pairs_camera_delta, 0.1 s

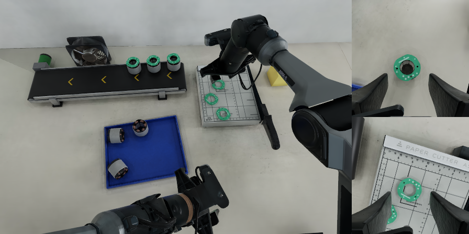R 144 -128 679, -6 28 96, 95 -28 15, 53. L 79 202 526, 52 18 83, 40 81 -43, 57. Camera 589, 0 -46 -89

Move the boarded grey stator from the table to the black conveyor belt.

R: position x=+0 y=+0 z=+0 grip=+1 | L: position x=+3 y=+1 z=+4 rotation rx=-0.1 ry=+0.4 rz=-0.3 grip=+1
